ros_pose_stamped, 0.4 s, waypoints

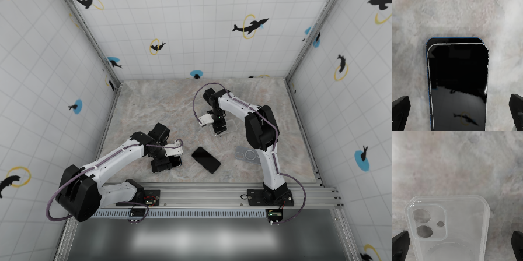R 374 -76 29, 0 2 -100, 96 27 1, 92. L 171 171 61, 7 -21 -97, -96 -27 0, 92. Camera -120 2 852, 49 3 -87, 0 -100 -4
right_pose: {position: {x: 0.3745, y: -0.0758, z: 0.0292}, orientation: {x: -0.603, y: -0.797, z: -0.008, w: 0.005}}
right_gripper: {position: 0.0916}
left_pose: {position: {x: 0.1714, y: 0.1708, z: 0.0607}, orientation: {x: 0.793, y: -0.599, z: 0.091, w: 0.067}}
left_gripper: {position: 0.0919}

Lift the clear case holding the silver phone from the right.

right_pose: {position: {x: 0.3762, y: -0.0905, z: 0.0703}, orientation: {x: -0.650, y: -0.760, z: -0.014, w: 0.016}}
right_gripper: {position: 0.0927}
left_pose: {position: {x: 0.1625, y: 0.1752, z: 0.0708}, orientation: {x: 0.798, y: -0.594, z: 0.065, w: 0.073}}
left_gripper: {position: 0.0926}
